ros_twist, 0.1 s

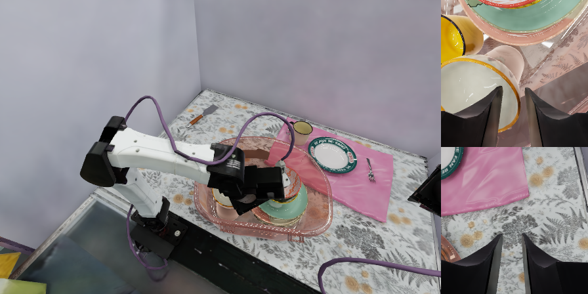R 326 -350 234, 64 -16 -75, -30 -95 -5, 21. L 143 65 160, 45 -14 -88, -59 -79 -18, 27. Camera -123 4 726, 57 29 -77, 46 -89 1

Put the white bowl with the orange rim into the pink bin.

right_twist: {linear: {x: 0.000, y: 0.000, z: 0.000}, angular: {x: 0.00, y: 0.00, z: 0.00}}
right_gripper: {position: 0.022}
left_twist: {linear: {x: -0.007, y: -0.011, z: 0.058}, angular: {x: 0.00, y: 0.00, z: 0.00}}
left_gripper: {position: 0.028}
